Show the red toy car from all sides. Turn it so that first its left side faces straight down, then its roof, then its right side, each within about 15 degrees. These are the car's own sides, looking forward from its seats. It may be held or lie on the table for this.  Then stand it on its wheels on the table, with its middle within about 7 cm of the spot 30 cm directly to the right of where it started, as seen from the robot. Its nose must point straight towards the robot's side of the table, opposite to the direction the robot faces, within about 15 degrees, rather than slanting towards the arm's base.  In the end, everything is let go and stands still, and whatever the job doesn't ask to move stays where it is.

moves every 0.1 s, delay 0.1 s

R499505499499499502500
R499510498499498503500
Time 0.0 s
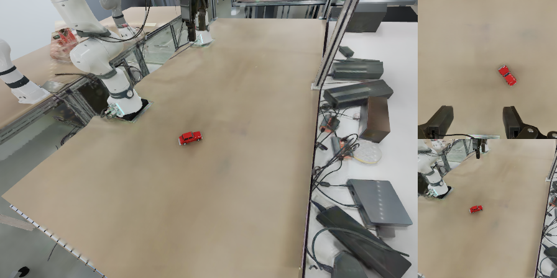C549 R486555410490599504466501406064e382492450

R496524495497496508500
R494537492496494513500
R491552489495490518500
R490562487494488522500
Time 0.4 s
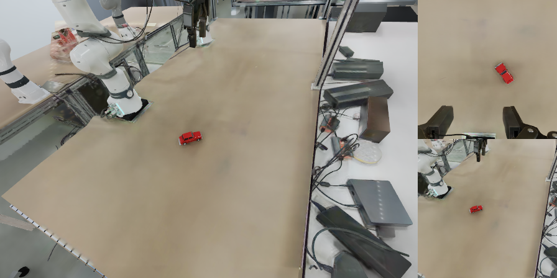C549 R485562409483599502468497405064e385493449

R489570484495486524500
R488574483496485525500
R487576482498483524500
R486575482499482524500
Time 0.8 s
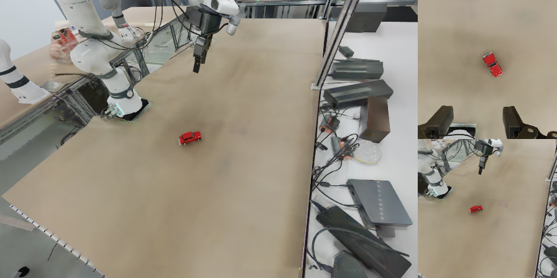C549 R482583404462592494483486402064e397498445

R485574482501482522500
R485573482502482521500
R486570482504482518500
R487569482505482516500
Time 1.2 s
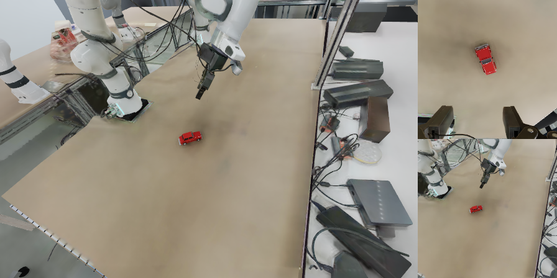C549 R477608399443581487503486401064e411506441

R488564483506483513500
R488560484506485511500
R487551486505488508500
R487544486505490506500
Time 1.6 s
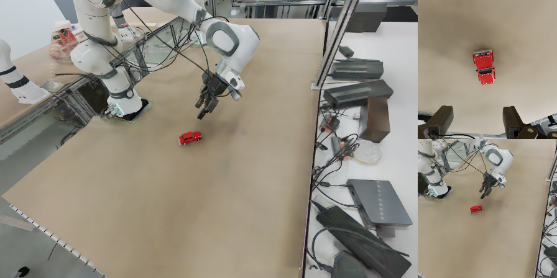C549 R473628396434573482519493402064e420515437

R487533487504492504500
R488525488503493503500
R491515491502494502500
R494508494502496501500
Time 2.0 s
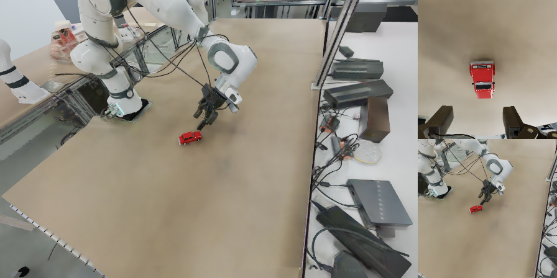C549 R469640393432570481526498403064e424520435

R496503495501497500500
R497500495501497500500
R497500495
R497500496
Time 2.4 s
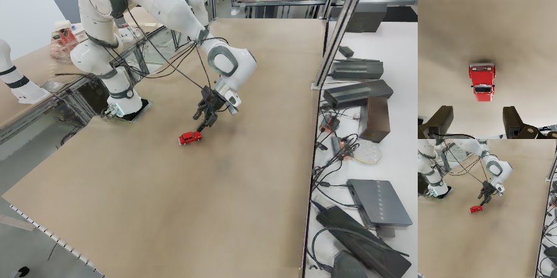C549 R469642393431570481527500404064e425521435

R497500496
R498500496
R497499496
R498499498
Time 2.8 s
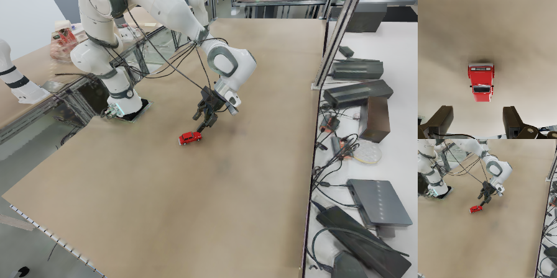C549 R469642392432570480528500404064e425521435

R498498499
R499497501
R500497501
R500497501
R500497501
R499497501
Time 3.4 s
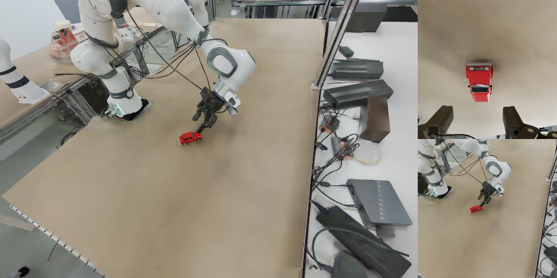C549 R468642391432570480529500404064e425521434

R499498501
hold
hold
hold
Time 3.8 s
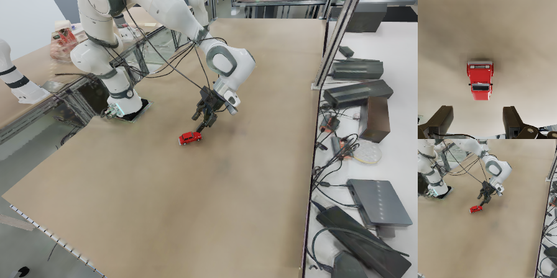C549 R468641391432570479529500404064e424520435

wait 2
R496510499
R491518497
R483530495499501501500
R476539492
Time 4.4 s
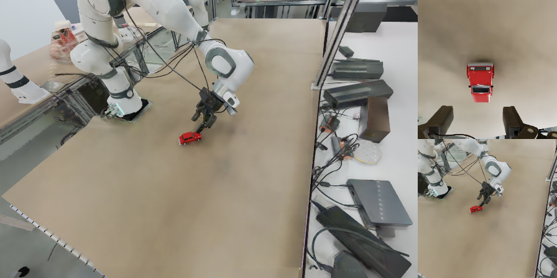C549 R467644391432571479530501405064e424520434

R474541491
R475541491
R481532493498502501500
R487524494498502500500
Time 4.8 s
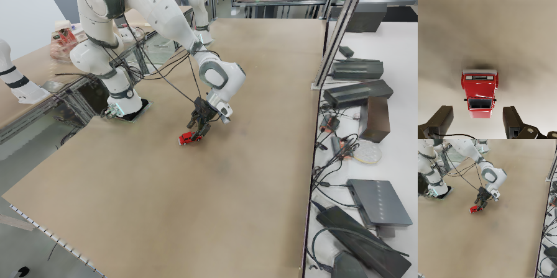C549 R459654389432570480530501405064e424521432

R494515496498502500500
R499509496498502500500
R501506497497502500500
R502505497497502500500
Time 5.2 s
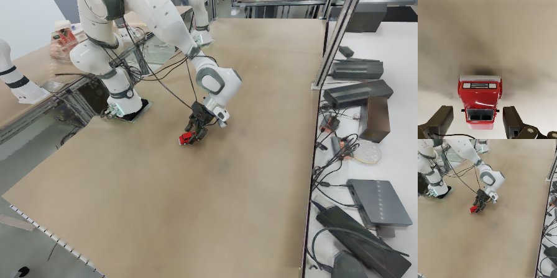C549 R456657389432571480530502405064e424522431

R502505497497502500500
R501505497498502501500
R501504497498502501460
R502504497498501501460
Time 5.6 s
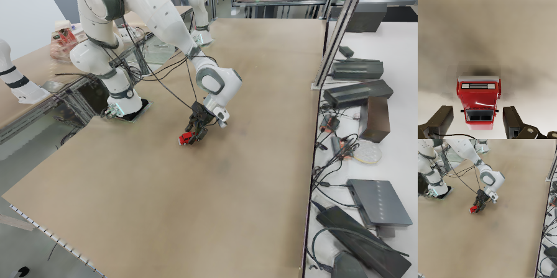C549 R456658389432571480529501404064e424522431

R503503498499501501460
R505502499499500500460
R505500499500500500460
R503500500500500500461
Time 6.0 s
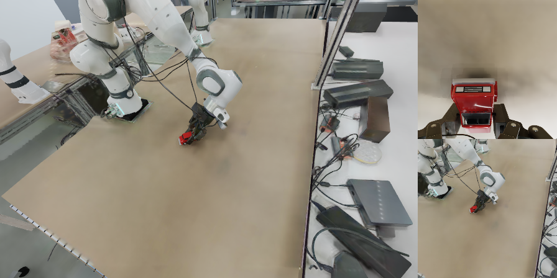C549 R456659388432570480528500404039e425523431

R501500500500500500461
R500500500500500501461
hold
hold
hold
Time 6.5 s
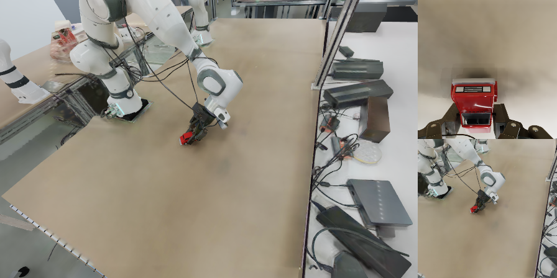C549 R457659388432570479528499404039e425523431

hold
R499497501
R499493501
R500481498499500500490
R501468496497500500490
R504448488492499499490
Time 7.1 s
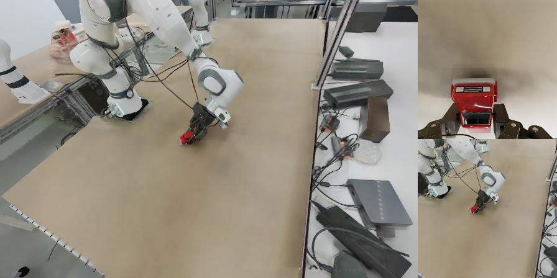C549 R457658388431570479528499404039e425523431

R505429482487498498490
R508420473479496496490
R509418467473496494490
R509427461468495492490
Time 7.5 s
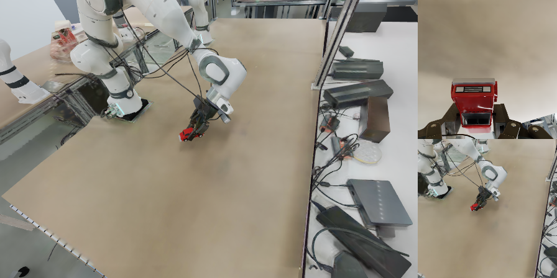C549 R461643380433567468530485406039e423518435

R507437458465494490490
R506449454463493489490
R506457453462493488490
R508464451463492485490
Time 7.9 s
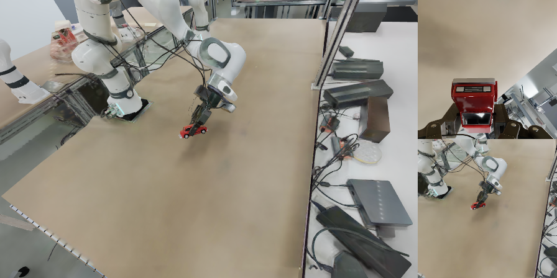C549 R467625365441554440533448421039e419513440

R510468451464491484490
R511472450465491482490
R512475450466490481490
R513480451468490480490
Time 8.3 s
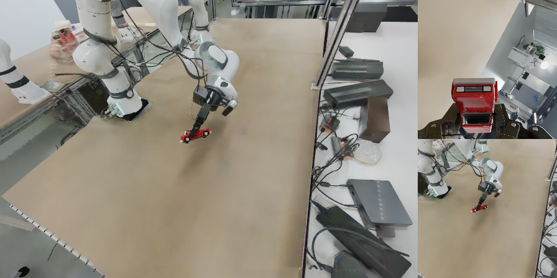C549 R472615349454532417527416452039e420514442

R513484453469490480490
R511487458473490481490
R511489463477491482490
R509490471483492486490
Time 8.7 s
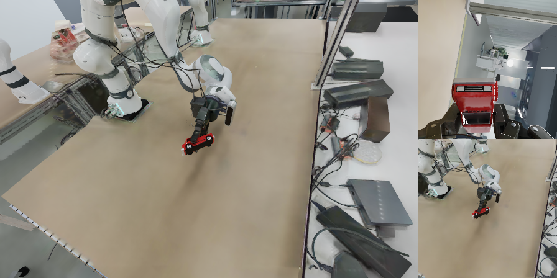C549 R476609334467510406512402485039e424517441

R509491477487494488490
R508491482490495491490
R506491485491496492490
R506489480489495489490
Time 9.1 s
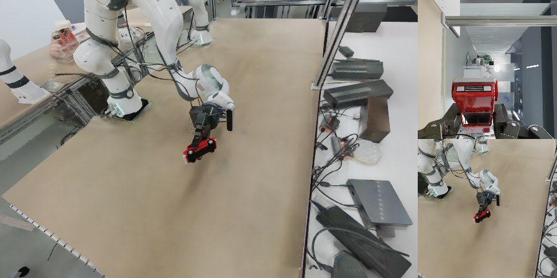C549 R479608327474500403500400500039e427521440

R507487475486494487490
R507484468482492482490
R508483463479490480490
R509481458477488476490
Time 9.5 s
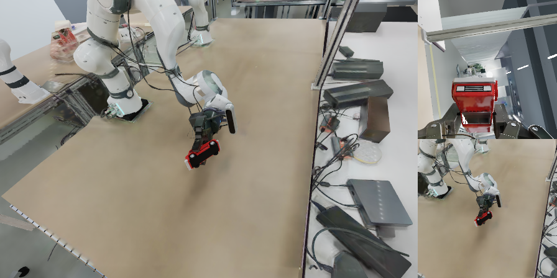C549 R482604320481489403484402514039e430525439

R509481456477487474490
R508478455477487473490
R507476454477486472490
R506473455477485471490
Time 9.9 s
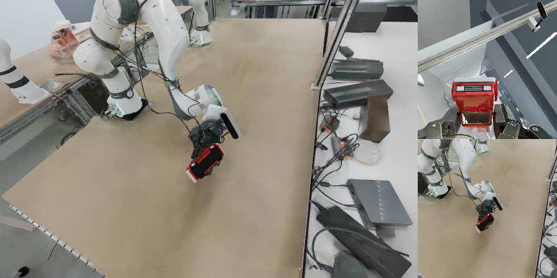C549 R485598309489469405456416532039e434534435

R505471456478484471490
R504468458478484470490
R502466459478483470490
R501465459479482470490
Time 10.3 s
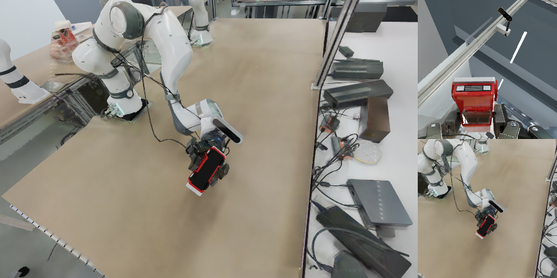C549 R488590297492451413427443538039e436545429

R499466459479482471490
R497471461481482473490
R495476463483483474490
R495485467488486478490
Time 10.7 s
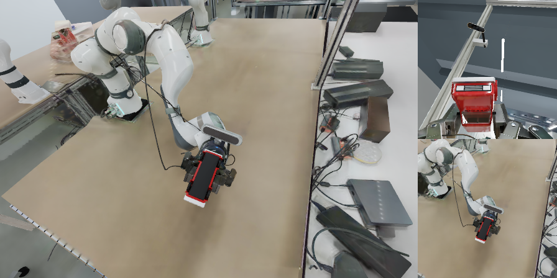C549 R488580287491437423408476530039e436556421

R496492469492489481490
R496496476497493486490
R496499481500497490490
R495500486501499494490
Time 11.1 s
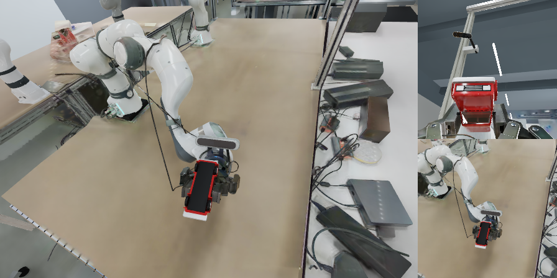C549 R489578281489432428402495519039e434565414

R493499488502500496490
R492499488502501498490
R490499488503502498490
R489499488503502498490
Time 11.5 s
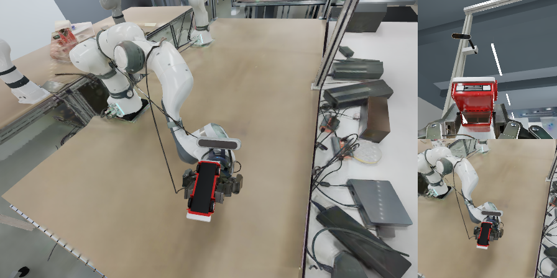C549 R490578280488432428402498518039e433567413

R490500489503502499490
R493500492
R496500496
hold
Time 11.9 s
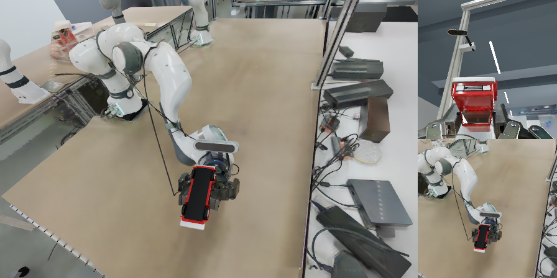C549 R487578277487433427402499519039e432567412

hold
hold
R500498501
R499498501
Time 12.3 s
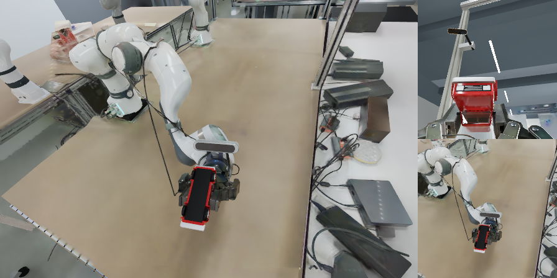C549 R488578277487433427402499519039e432567412

hold
hold
hold
hold
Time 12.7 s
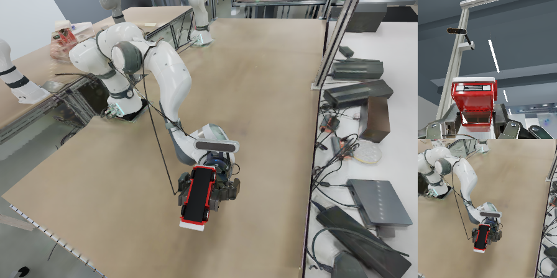C549 R487577277486434426402499519039e432567412

hold
hold
hold
hold
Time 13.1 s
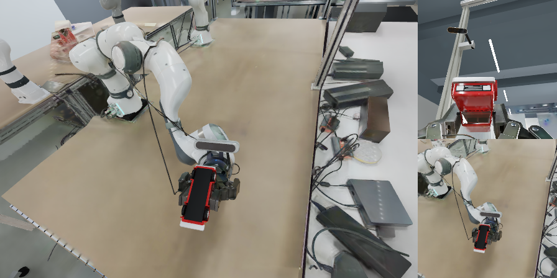C549 R487578277486434426402499520039e432567412

hold
hold
hold
hold
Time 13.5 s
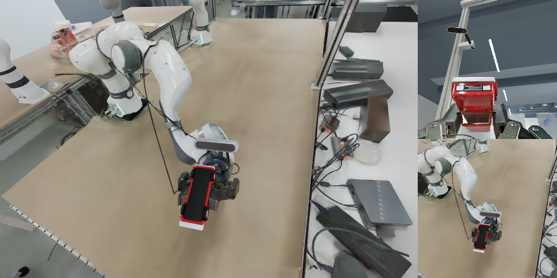C549 R487578277486434426402498520039e433566412

hold
R501502497502500498490
R501504494505501497490
R503510486513502493490
R505515479520503490490
R511520473530503486490
R515522468536502483490
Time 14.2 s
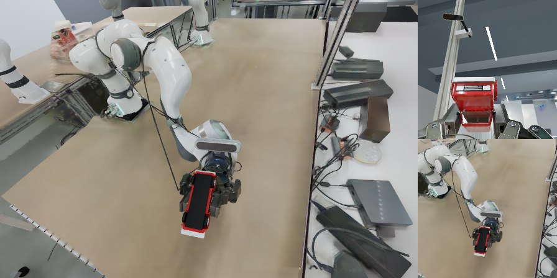C549 R488582275481445418402502521039e432563412

R516522464541500481490
R516522462543498480490
R512521460544494479490
R509521459544491478490
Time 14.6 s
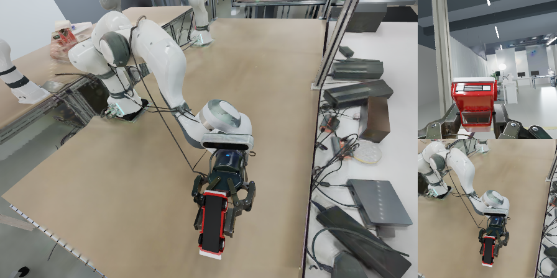C549 R494591267476489404403510523039e428555409

R505519461542487477490
R503516463540484475490
R500512467536480471490
R498508469532478468490
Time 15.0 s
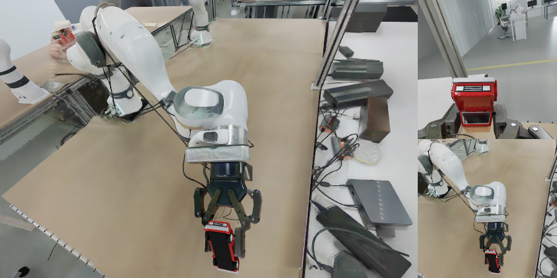C549 R498598260493539408405524517039e417547399

R494503474526477464490
R489501478522477461490
R484498485516479456490
R479495490512482453490
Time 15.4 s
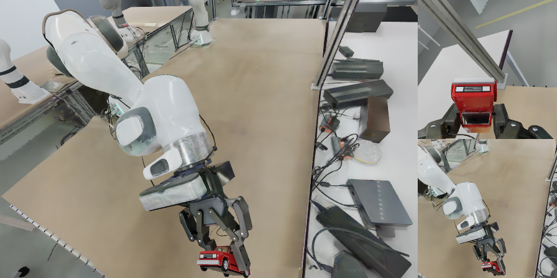C549 R501598256535559427417555505039e399546388

R472491495507488450490
R466487499504492449490
R460485502503498452490
R456483502503501455490
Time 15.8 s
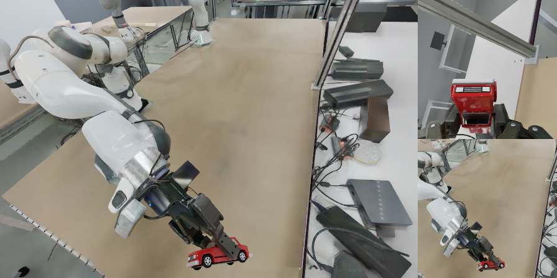C549 R499596261571539441451587499039e380552380

R454485499503504463490
R455486497504504469490
R458489491503505479490
R461490485502505485490
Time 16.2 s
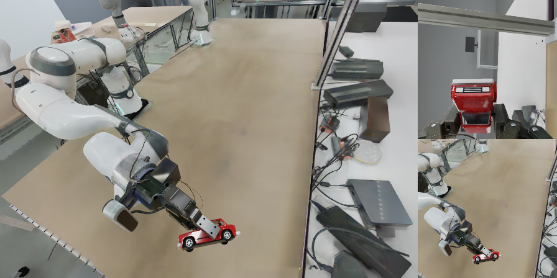C549 R494594268582515444484599504039e368564376

R464492480501505491490
R467493478500505495490
R467494476500505496490
R467496476500506497490
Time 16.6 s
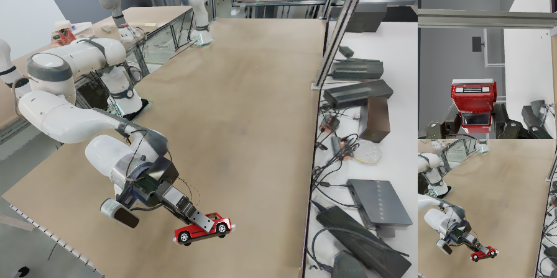C549 R493592270583510445492600505039e364567376

R467497476500506497490
R467498475500506497490e486510500
R470500477500505498490e487510500
R479501483500504498490
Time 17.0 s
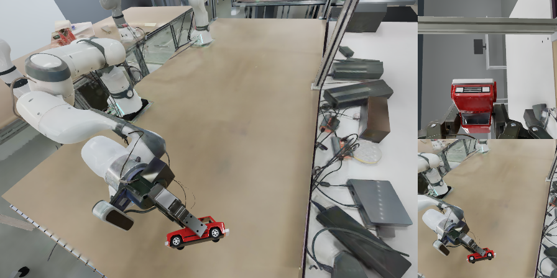C549 R488591267581508442494600505039e363567376

R492502492
R503501498
R508499501
R507498501
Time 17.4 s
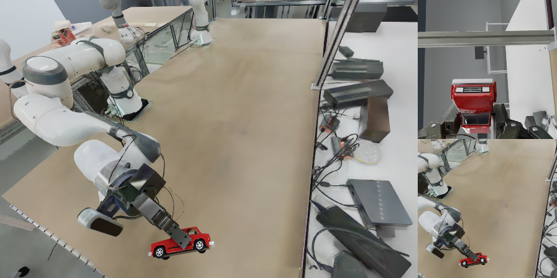C549 R483592264580507440495600506039e360569376

R504499499
R500500497
R498500495
R497501496
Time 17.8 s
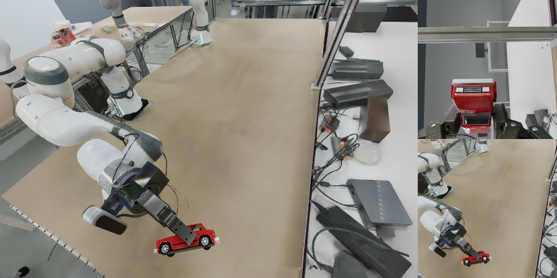C549 R485591265580507441495600505039e361569376

R498501497
R500502499
R501502500
R501502500
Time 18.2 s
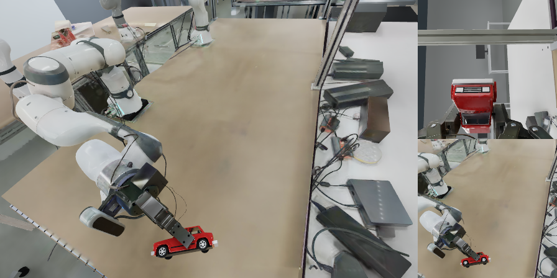C549 R485591264580507440495600505039e361569376

hold
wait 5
R497503503504499499490
R495505505506499499490
R487514512514499498490
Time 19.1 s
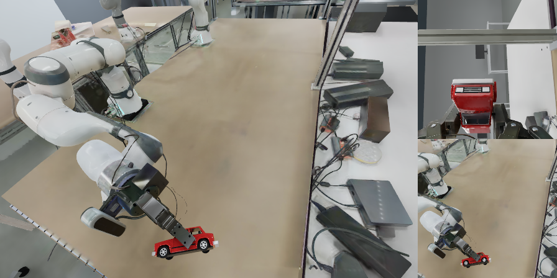C549 R485592263580507440495600506039e361569376

R481522519521499497490
R472531532529498497490
R465536543535498497490
R456538554539499498490
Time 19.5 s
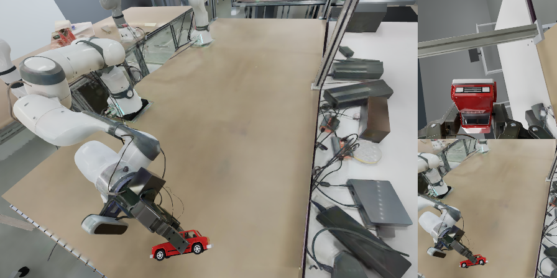C549 R480598265579513441502597524039e356568376

R451540562542501498490
R448542568543503499490
R446544572544505500490
R445545574543507501490
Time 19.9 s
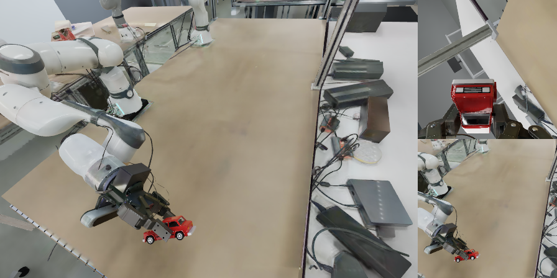C549 R469609275579529446511580559039e343558380

R444545575543509502490
R444545575542511502490
R443546574541513503490
R444547572539514504490
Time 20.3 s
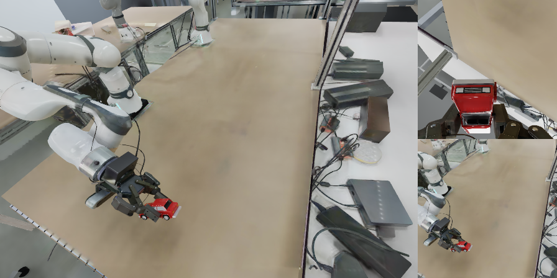C549 R455621291576546455521548585039e332546387

R445548569537515504490
R450550562532514505490
R455552556528513505490
R464551547522510505490
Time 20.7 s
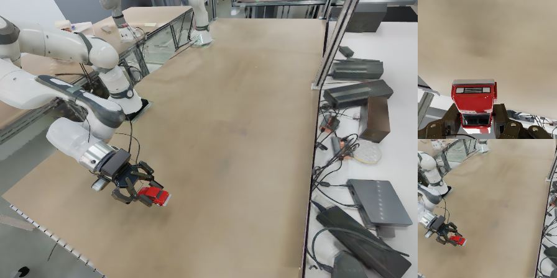C549 R442636307571560463534517593039e327538393

R471548539518508505490
R479539528513505504490
R486531520509504503490
R493523514506502502490
